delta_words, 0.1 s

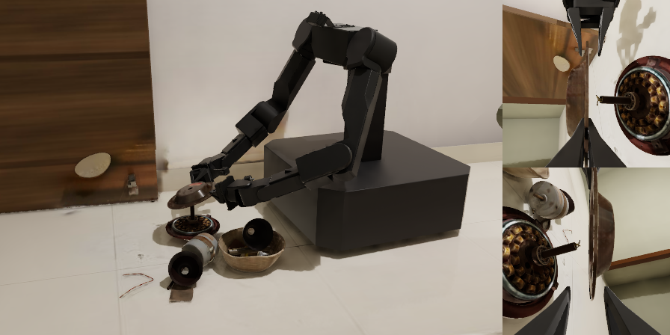R -204 749 1852, -25 8 -96, -32 -95 1, 34. L -130 716 1711, -72 25 64, 32 95 -1, 2. Camera 902, 0 34 94, 100 0 0

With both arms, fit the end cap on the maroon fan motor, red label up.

R left 3 up 2 near 11 tipaway 0 open 1 L left 10 up 15 near 1 ccw 1 tipleft 2 close 2
